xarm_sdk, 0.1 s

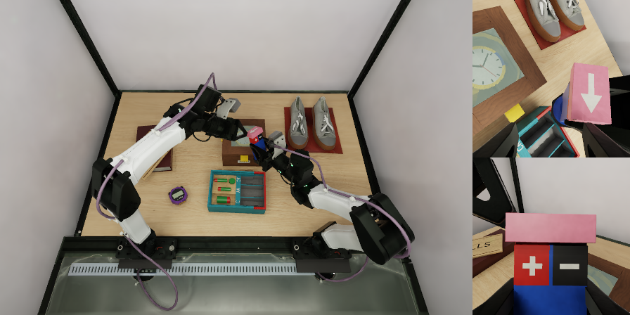R 311 -84 216, 75 66 -7, 66 -75 -5, 42. L 328 -15 257, 23 -70 -68, -52 -68 52, 50. Camera -179 -1 961, 50 -1 -86, 0 -100 1
right.set_servo_cartesian([311.4, -83.5, 216.0, -143.8, -84.7, 5.2])
right.set_gripper_position(390)
left.set_servo_cartesian([327.7, -15.4, 257.3, 142.5, -31.0, -15.9])
left.set_gripper_position(464)

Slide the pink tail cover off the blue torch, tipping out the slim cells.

right.set_servo_cartesian([309.6, -82.3, 200.9, -150.3, -82.0, 12.2])
right.set_gripper_position(0)
left.set_servo_cartesian([322.9, -25.6, 267.1, 142.0, -36.4, -19.2])
